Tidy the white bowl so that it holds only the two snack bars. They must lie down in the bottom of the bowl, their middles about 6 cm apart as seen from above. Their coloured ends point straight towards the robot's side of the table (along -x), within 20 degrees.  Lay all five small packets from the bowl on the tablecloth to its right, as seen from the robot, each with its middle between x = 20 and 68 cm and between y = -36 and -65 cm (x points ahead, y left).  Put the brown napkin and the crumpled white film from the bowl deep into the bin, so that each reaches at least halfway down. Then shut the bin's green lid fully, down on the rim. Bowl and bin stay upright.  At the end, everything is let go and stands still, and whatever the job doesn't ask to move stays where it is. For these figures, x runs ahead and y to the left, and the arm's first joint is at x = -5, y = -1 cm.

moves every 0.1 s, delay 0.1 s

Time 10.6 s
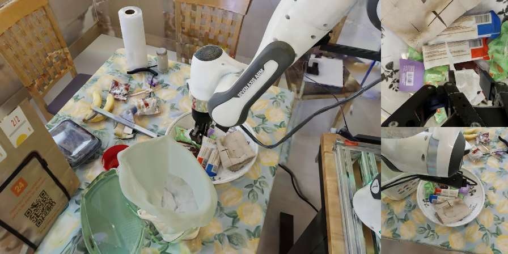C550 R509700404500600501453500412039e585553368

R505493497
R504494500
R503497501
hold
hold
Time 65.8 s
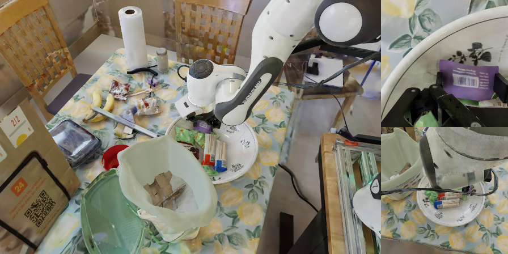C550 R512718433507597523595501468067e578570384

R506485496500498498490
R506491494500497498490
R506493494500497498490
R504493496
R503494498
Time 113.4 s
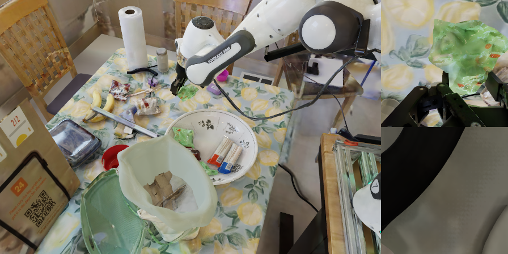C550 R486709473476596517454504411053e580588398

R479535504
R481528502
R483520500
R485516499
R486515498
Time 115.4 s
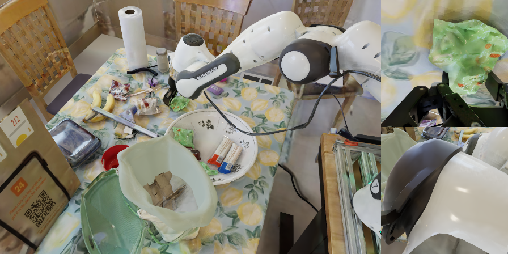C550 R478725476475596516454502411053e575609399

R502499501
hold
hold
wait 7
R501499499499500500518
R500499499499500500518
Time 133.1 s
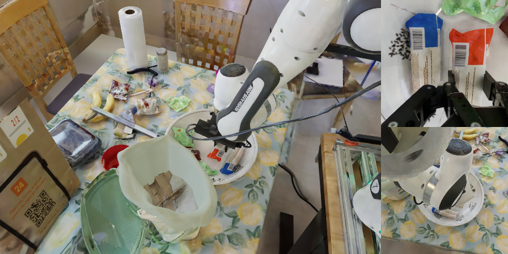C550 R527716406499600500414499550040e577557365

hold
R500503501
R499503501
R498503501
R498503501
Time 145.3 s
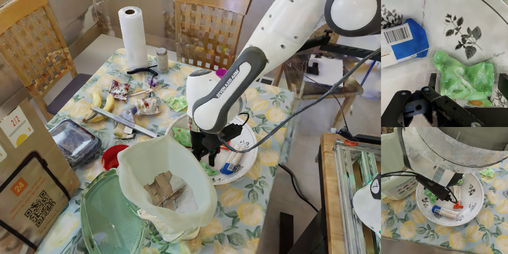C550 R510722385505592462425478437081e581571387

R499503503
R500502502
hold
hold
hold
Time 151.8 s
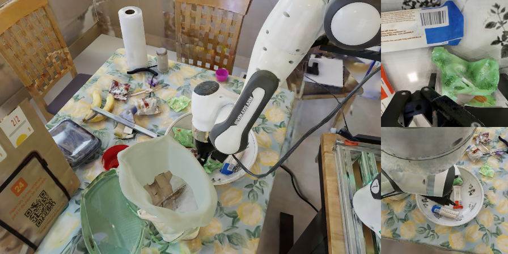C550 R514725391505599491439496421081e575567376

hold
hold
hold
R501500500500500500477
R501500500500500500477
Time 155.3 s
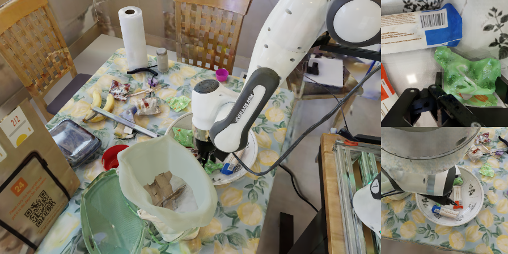C550 R514723391506599489439495421068e577565377

R507473503
R506478502
R505484502
R504488501
R503490502
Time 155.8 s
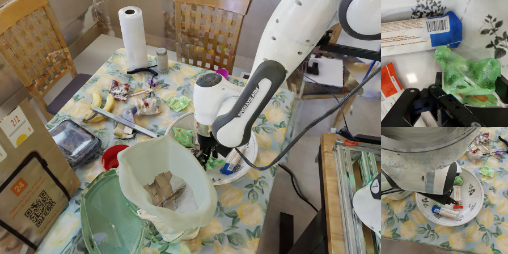C550 R516719391506599489439495421068e580561376

R502491502
R501491502
R501493501
R501496501
hold
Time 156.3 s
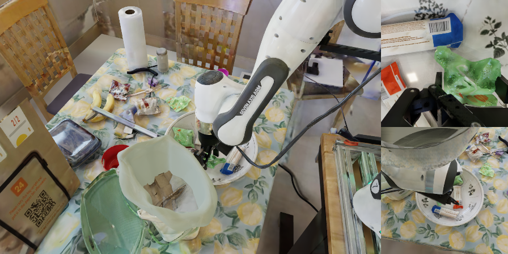C550 R516716391506599490439495421068e581560375

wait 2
R499502500
R499502500
R499502500
R499502500
R499502500
R498502500
R499502500
R498489507
R498476513
R497469526
R497465536
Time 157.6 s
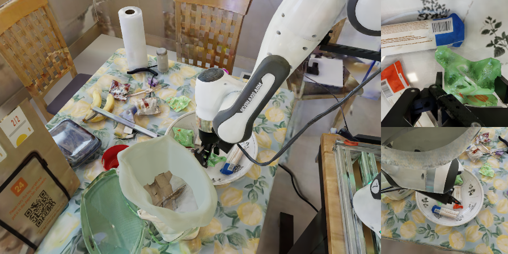C550 R516714393506599490439495421067e582559375

R497466542
R497476545501499500490
R497486546
R496494546
R496499533
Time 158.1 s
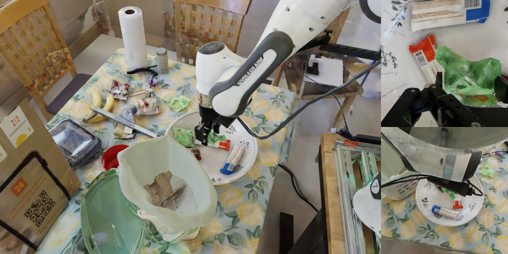C550 R517704409505599491439496421067e588556377

R494503536500499500490
R493505539
R492506547500498499490
R493506538
R493506541
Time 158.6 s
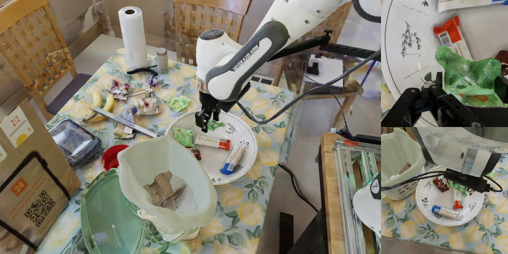C550 R517703422505599490440495420067e589558382

R493506543
R492506549501499500490
R493506540
R494506541
R494506543501498499490
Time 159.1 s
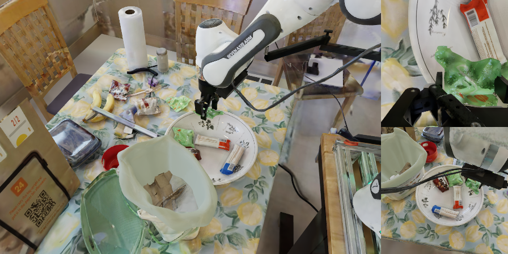C550 R517704436505599490441495420067e588563387

R493505549
R493505540
R493507543
R493508545
R493508551502498499490
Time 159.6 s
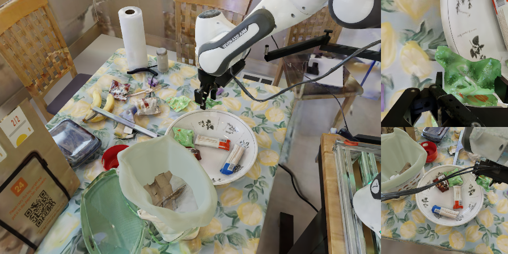C550 R516704450505599490442495419067e588569393

R494507541
R495517539
R496526538
R496532540
R497538531
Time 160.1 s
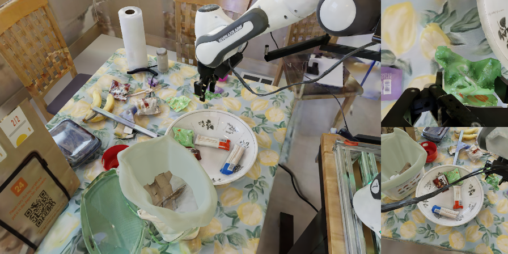C550 R516707463504599490442494418067e587578398

R498540522502499498490
R498538513502499498490
R497532510503498498490
R497525510504498499490
R496517511504498499490
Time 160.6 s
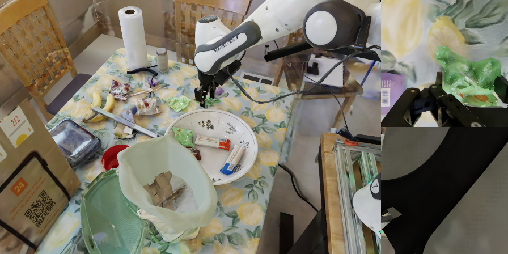C550 R517720466505599488442493419067e585588402

R496514511505499499490
R496513511505499499490
R496513510505499499490
R497514509505498499490
R497515509505498499490
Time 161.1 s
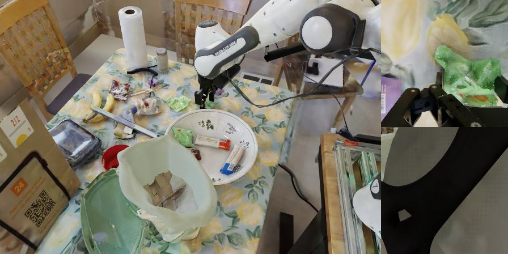C550 R517724466505599488442493419067e584592403

R497514509505498499490
R497511510505499499490
R496508510505499499490
R496506510505499499490
R497505510505499499490
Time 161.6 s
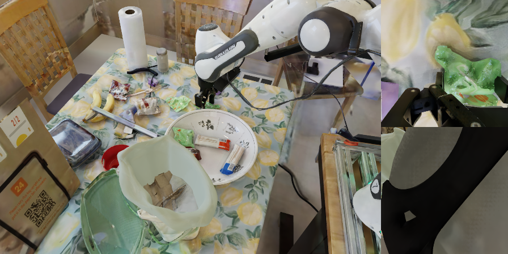C550 R517727466504599488442493419067e584594403

R497505510505499499490
R497505510505498499490
R497504508504499499490
R498503505503500499490
R499503503
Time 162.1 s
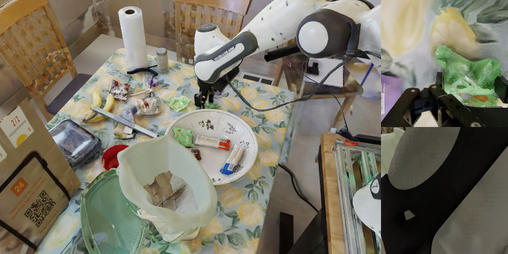C550 R516727468505599491444495417067e583594403

R500503502
R501502501
R501502500
R501502500
R501502500
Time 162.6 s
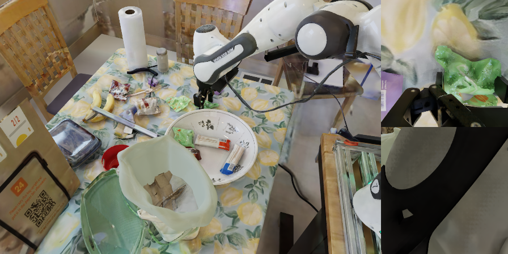C550 R516727469506600492443497418067e583595403

R501502500
R501502500
R501502500
R501502500
R501502500
R501502500
R501502500500500500514
R501501500500500500513
R501501500500500500513
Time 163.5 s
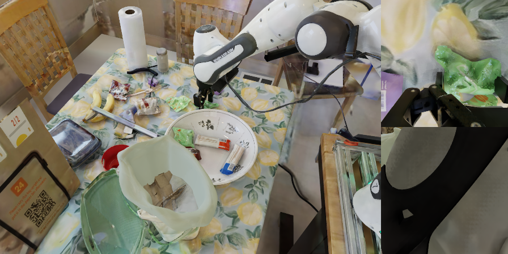C550 R516728469506600492443497418072e583595403

R500498499
R499495499
R499495499
R499495499
R499495499
R499495499
R499496499
R499496498
R500496498
R500497498
R500497497
R500497497
R501498497
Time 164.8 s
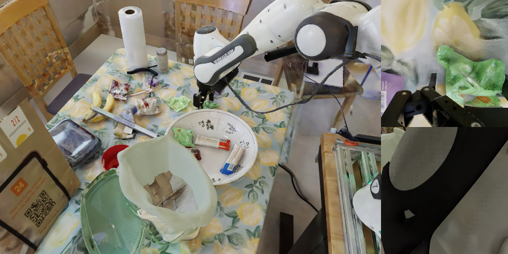C550 R516728469505600493443497418080e583596403

R502499498
R503499498
R503500498
R502500498
R502500498
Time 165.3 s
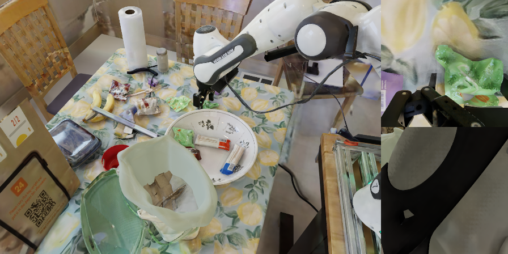C550 R516728469505600493443497418080e583595403

R502500499
R501499499
hold
hold
hold
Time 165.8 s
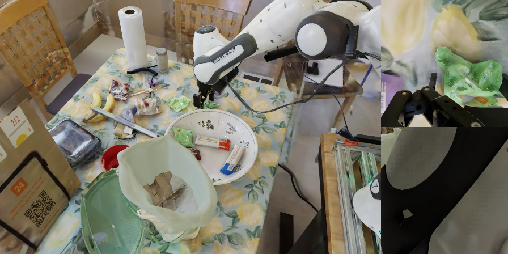C550 R516728468506600492443497418080e583595403

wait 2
R499487501
R498473502
R496453501
R496437500499499500500
R493437483500493502506
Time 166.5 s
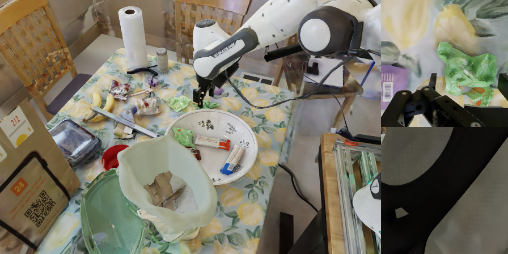C550 R515720470506600493443497418080e584590402

R490442467500488505506
R491463453500484506500
R493481448501482507500
R495494452502482507500
R495501455503482507500
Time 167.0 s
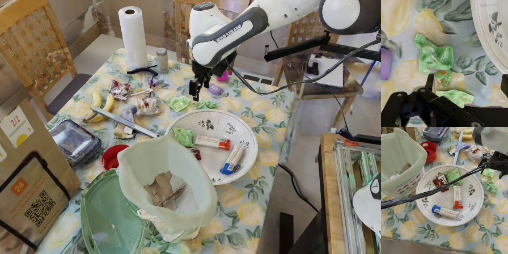C550 R509703457502600493455494411087e587574396

R495501457504481507500
R494500461504482507500
R493497461504482507500
R491496461505482508500
R491496464505482508500
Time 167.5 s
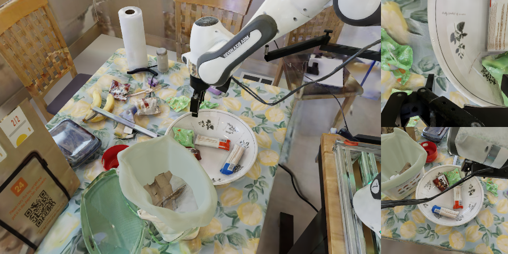C550 R506703439496600495474494404087e588567391

R491496462505482507500
R490496462506482507500
R489496464506483507500
R488497462506482507500
R487497461506481508500
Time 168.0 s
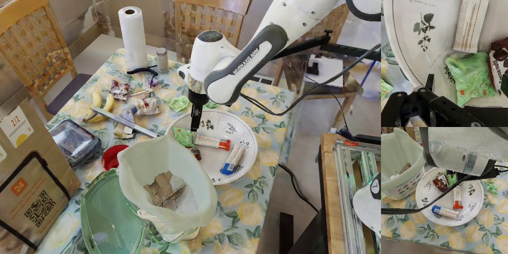C550 R502703423489599497495497400087e589562387

R486497464506482507500
R487500467506484507500
R487502473506485507500
R488504478506487506500
R489505485506489505500
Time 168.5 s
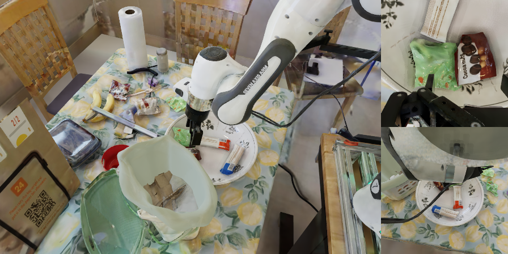C550 R498704407483599499514502401087e588560383

R490504491505491505500
R490503496505492504500
R490504499504493504500
R490504500504494504500
R490505500504494504500
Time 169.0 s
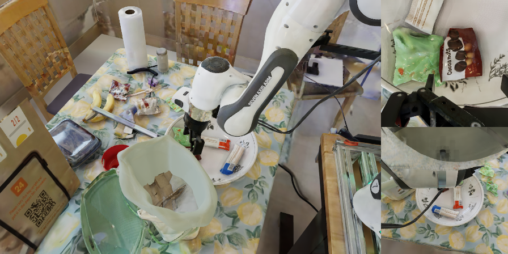C550 R497706400481598500522505403087e585560381

R490506500504495504500
R489507500504495504500
R489506502503496503500
R490505503503497503500
R490504505502498503500
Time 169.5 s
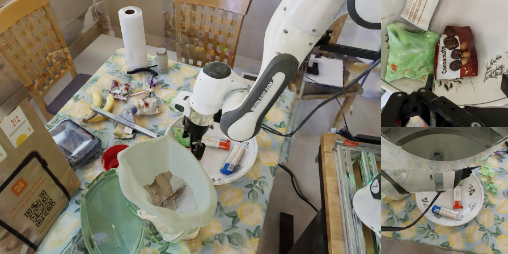C550 R496707398480598502527507404087e584560379

R490504506502498503500
R490504507502498503500
R490504507502498503500
R491504506
R492504504
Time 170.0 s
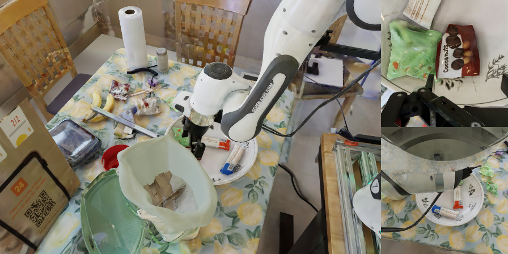C550 R496707399478598503528509404087e583560379

R493503502
R494502502
R497501501
hold
hold
